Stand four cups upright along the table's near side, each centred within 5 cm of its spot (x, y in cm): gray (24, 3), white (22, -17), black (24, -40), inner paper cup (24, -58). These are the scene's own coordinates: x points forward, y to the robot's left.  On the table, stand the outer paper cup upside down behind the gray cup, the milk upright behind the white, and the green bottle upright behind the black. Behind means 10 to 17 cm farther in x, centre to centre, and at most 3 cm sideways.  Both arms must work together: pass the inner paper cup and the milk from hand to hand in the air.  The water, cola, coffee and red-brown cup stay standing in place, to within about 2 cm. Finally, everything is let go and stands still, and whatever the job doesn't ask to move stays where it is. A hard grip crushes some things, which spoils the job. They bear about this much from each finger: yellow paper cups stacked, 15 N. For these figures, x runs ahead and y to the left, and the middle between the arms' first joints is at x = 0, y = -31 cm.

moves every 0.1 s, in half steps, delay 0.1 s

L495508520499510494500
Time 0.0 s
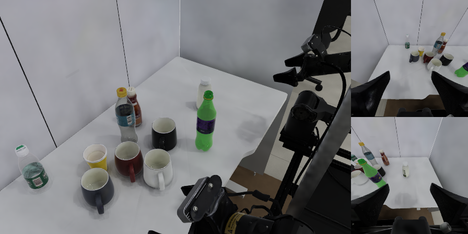C542 R587623444429547552558499581100 L497620319428547550556498583100

L491516537498518488500
L485524561494528483500
L483526574495532481500
L486526583495534479500
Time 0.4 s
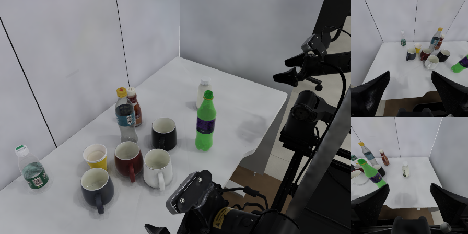C542 R587623444429547552558499581100 L495624326439555556566496575100

L490526585495532481500
L492526586493528481485
L494528586490526482485
L500526587490524484478
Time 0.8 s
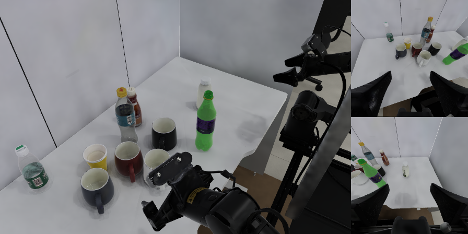C542 R587623444429547552558499581100 L494630339457566561578493562086

L501524589492524487485
L502518587492520489479
L502514587491520493485
L505514590491520493478
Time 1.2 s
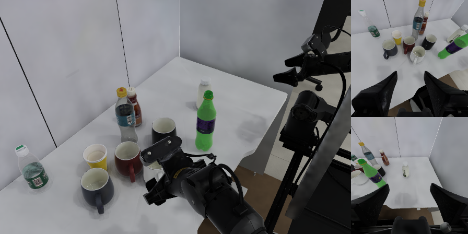C542 R587623444429547552558499581100 L495636352471575560585491552057

L506516588489518492485
L506520588491516495493
L506520588491514495500
L504526585492512497500
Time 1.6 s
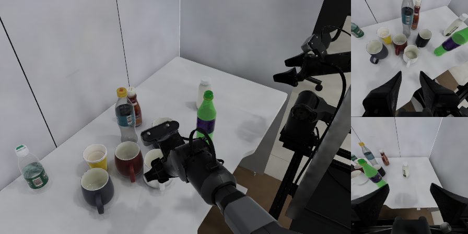C542 R587623444429547552558499581100 L497641365481581555589491544043

L504528583492510497500
L502534581494510497500
L501534577496508497500
L498522556
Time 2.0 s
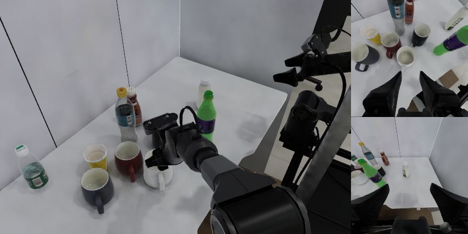C542 R587623444429547552558499581100 L497649376487586549591491540043

L499520548502504500500
L498518544
L498520544502504500500
L498516540
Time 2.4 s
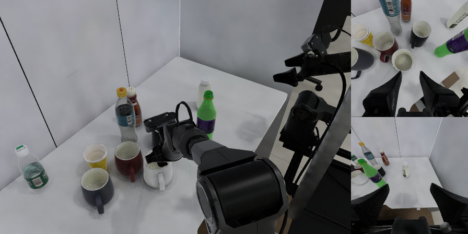C542 R587623444429547552558499581100 L497654381488587547592492539043

L497512534
L498508528
L498508526
L499506524
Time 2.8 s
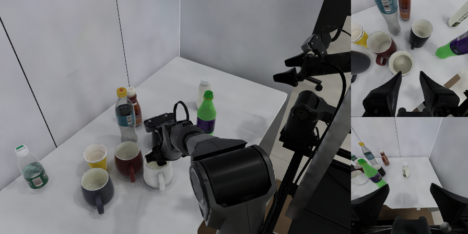C542 R587623444429547552558499581100 L496658384488588547592492538043

L499506524
L497506522
L499502520
L499498518
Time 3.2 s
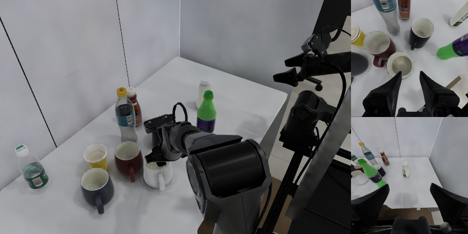C542 R587623444429547552558499581100 L496660386488588547592492538043

L500494516
L500494514
L500492514
L500492514
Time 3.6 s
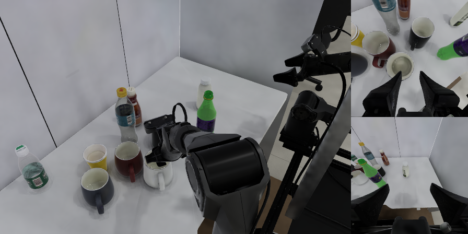C542 R587623444429547552558499581100 L496660386488587547592492538043

L501494510
L499496506
hold
hold
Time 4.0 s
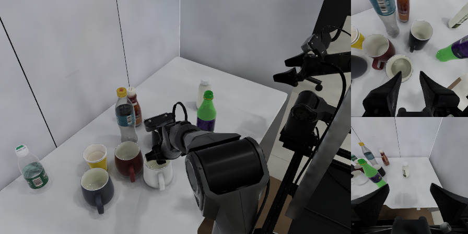C542 R587623444429547552558499581100 L496660388488587549592492537043

hold
hold
L501514510
L503528521
L502544531
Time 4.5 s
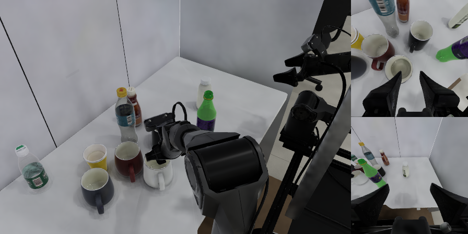C542 R587623444429547552558499581100 L496662389489587549592491537043

L499552534502500500500
L495546532
L494538527
L496520516502502500460
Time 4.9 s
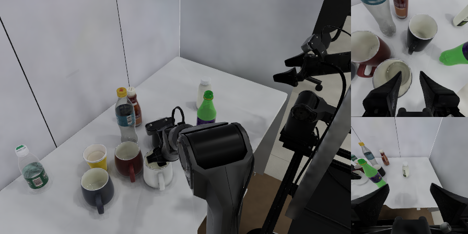C542 R587623444429547552558499581100 L496670394489587549592491537043

L499508508502502500460
L500500502502502502473
L498498502502500502492
L498500500500500502492
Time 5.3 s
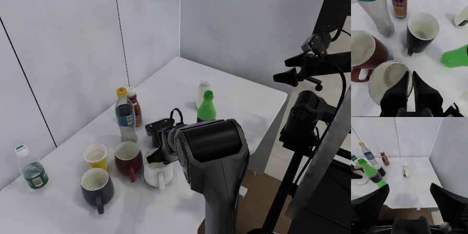C542 R587623444429547552558499581100 L496671395489586549592491537009

L498500500500500500492
L500480500
L500462500
L498438498
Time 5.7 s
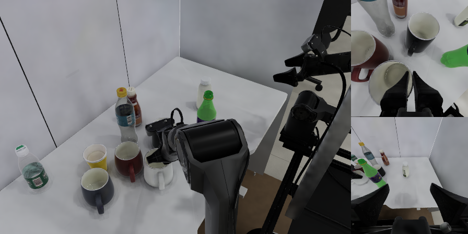C542 R587623444429547552558499581100 L496671394489587548592491537010

L498414502
L497424508506500503491
L497448508508500503491
L497470506506500503491
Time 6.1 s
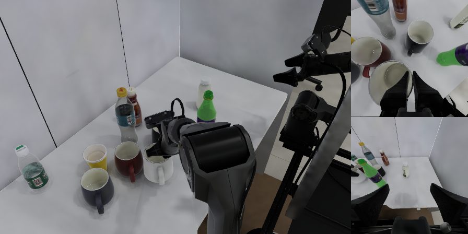C542 R587623444429547552558499581100 L496663394489587547593491537010

L499476504
L499476504
L499476506
L497480506
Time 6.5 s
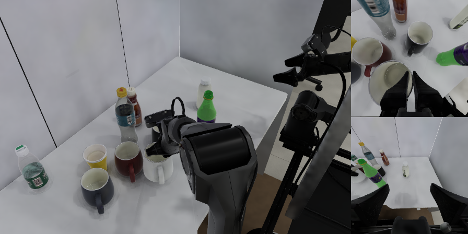C542 R587623444429547552558499581100 L496662394489587547593491537010

L497486506
L499492504
L500496502
hold
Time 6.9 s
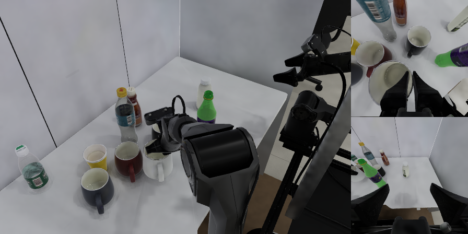C542 R587623444429547552558499581100 L496660395489587549593491537010

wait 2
R487512508 L514496488500502500491
R474522514 L528492476500506502491
R456534524 L542490460500510502491
R445540530500498500500 L552496445496512501491
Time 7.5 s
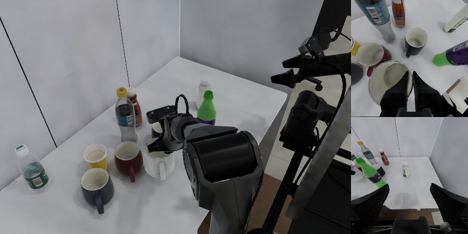C542 R584626446429547552558499581100 L499657393489585551594492534010

R441544534 L558502438494512499491
R441542534498498500500 L560504436494512499491
R439542534498498500484 L558512434496512499491
R439544532498498500484 L558518434496512497491
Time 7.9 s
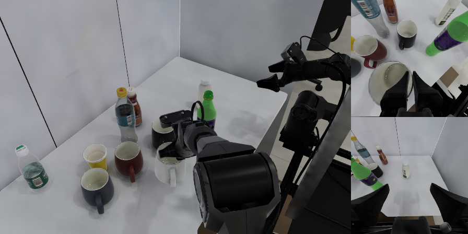C542 R575634451429549550557500582092 L509655384493586551596492527010

R441546532500498498492 L554534437496512497491
R443548532498496498500 L549546442498512498491
R445550530 L534562460500508498491
R447550531500498500500 L522572477
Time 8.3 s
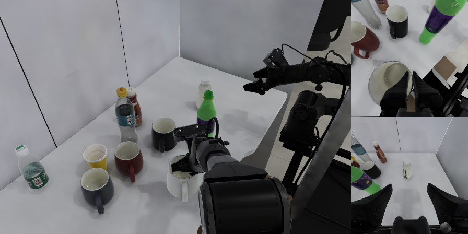C542 R566643455429552547555500583084 L517661374497586550597491521010

R449554529500498500500 L512568490
R451556529498498498500 L509562495
R454558528 L507544495
R456558526500498500500 L505528495
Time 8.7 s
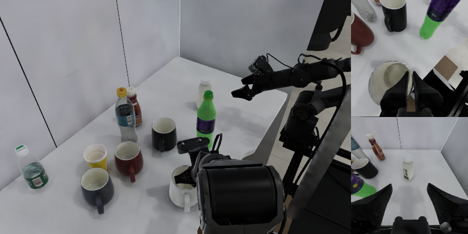C542 R558653459430555545554500584084 L518669373496585552597491521010

R456558526 L505518493
R456554522 L503516490
R469536516501500504500 L504518488494502499491
R473530516 L504518488494502499491
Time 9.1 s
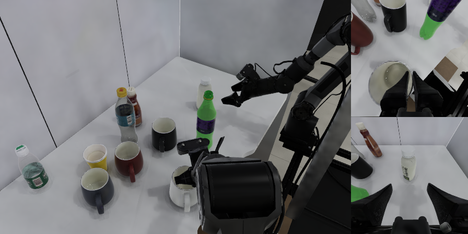C542 R551663463430557544554501584084 L518669374496585553597491521010

R476528515 L503516490
R474528514504500503500 L503510494
R474520514505500505500 L500504498
R476512515503500505500
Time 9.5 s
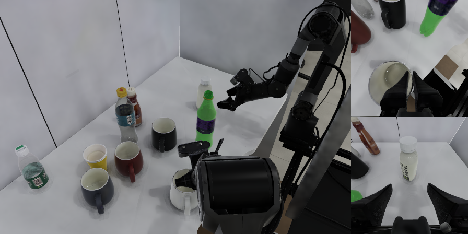C542 R548669464430557544554501584084 L518671373497586551598492520010

R480508515
R482508514
R484508512
R484508510
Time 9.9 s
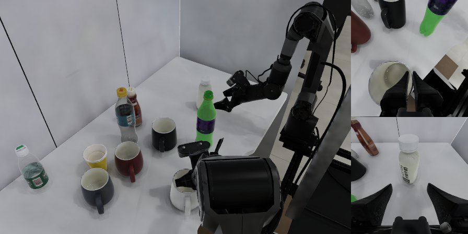C542 R545671466430556544554501584084 L518671373497586551598492520010

R484508510
R489504508
R491500505
R495500503
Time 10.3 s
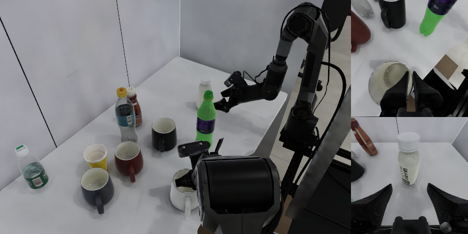C542 R544671467430556544554501584084 L518671373497586551598492520010

R495500503
R495500503
R495498503
hold
hold
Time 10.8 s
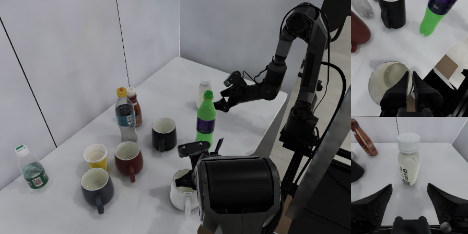C542 R543671467430556544554501584084 L518671373497586551598492520010

hold
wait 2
L500500500500500500533
L500500500500500500533
R489508506 L497482493500498502524
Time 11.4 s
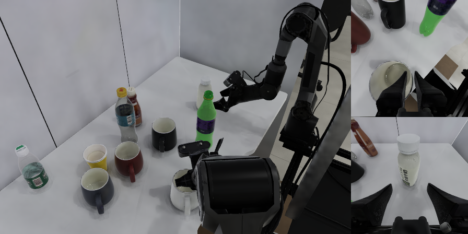C542 R543671467430555544554501584084 L518671373497586551598491519037

R478516513 L492466487499496504505
R465524521502500502500 L492446475
R458528526 L495438465
R456528528 L504444460494500499500
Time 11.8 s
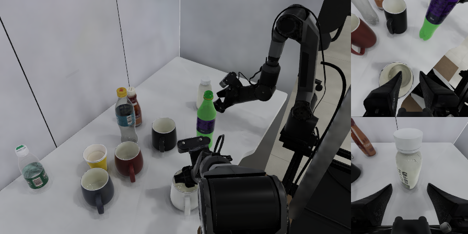C542 R538675470429555544554501584084 L517662371495584554598493521041

R456528528 L512454459493502495500
R464524523 L512476469493502495500
R471520518 L509492481494502497500
R484512510500500500461 L504502488
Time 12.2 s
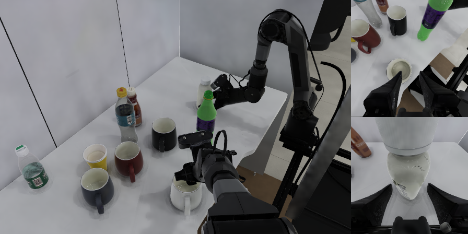C542 R531680475429555545554501584084 L518656368497585553598491520041

R493506503500500500461 L503502492
R498502500500500500476 L503504492
R500502500500500500489 L503504492
R500502500500500500489 L501502492
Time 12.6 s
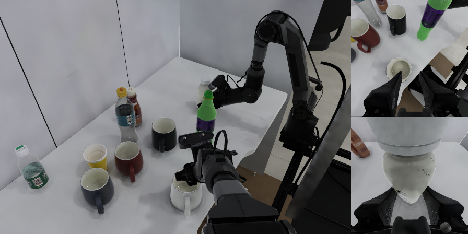C542 R531680475429555545554501584057 L518656367497585552598491519041

R500502500500500500489 L501502494
R500482498
R500468498
R500466498
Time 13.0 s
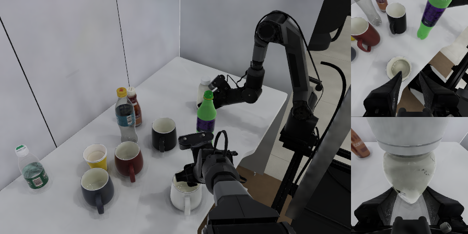C542 R531680475430556544554501584057 L518656367497586552598491520041

R498458500
R496456501
R496456501503500505490
R496458501503500505490
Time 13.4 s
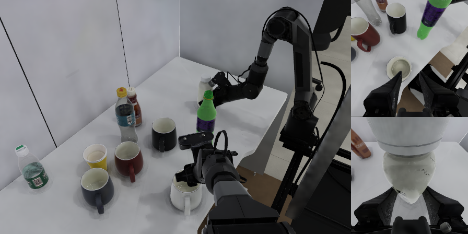C542 R531676475431558543554501584057 L518656367497586552598491520041

R496460501505500507490
R493460503505500507490
R493460503505500507490
R493464503505500507490
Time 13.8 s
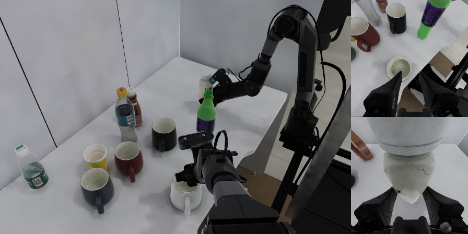C542 R532673475431558543554501584057 L518656367497586552598491520041

R493468503505500507490
R493472503505500507490
R493474503505500507490
R492476503505500507490
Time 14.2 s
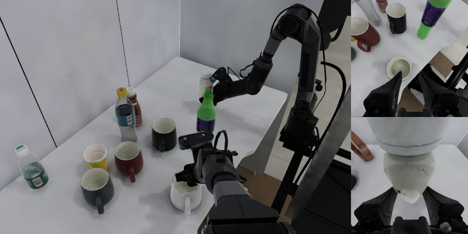C542 R532673475431558543554501584057 L518656367497586552598491520041

R492476503505500507490
R493480503503500505490
R495486503
R497492504
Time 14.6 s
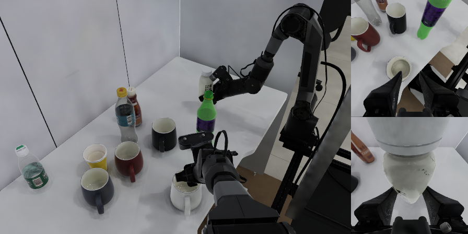C542 R531670475430555544554501584057 L518656367497586552598491520041

hold
hold
hold
hold
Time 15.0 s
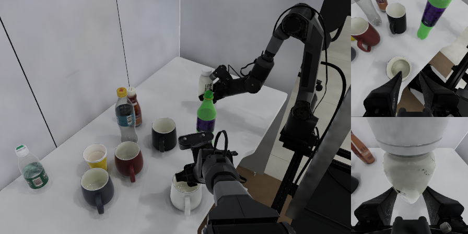C542 R531670475429555544554501584057 L518656367497586552598491520041

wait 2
R493484491502498500490
R486468482
R478450471504494499490
R475440464505492497490
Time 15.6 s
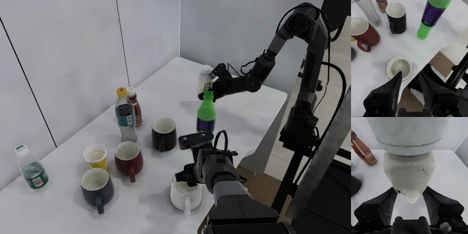C542 R529665473429554544552500585057 L518656367497586552598491520041

R474438458503488492490
R474438456501486492490
R477442452499480490490
R477442450499476490490
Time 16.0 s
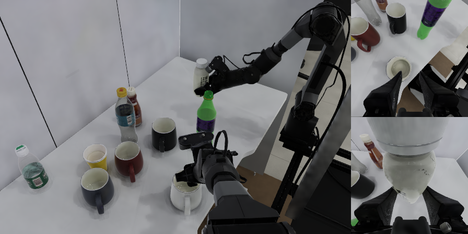C542 R524654466427556540546497589057 L518656367497586552598491520041

R475444448500472488490
R475444446500468488490
R474444444498466488490
R474446442496464487490
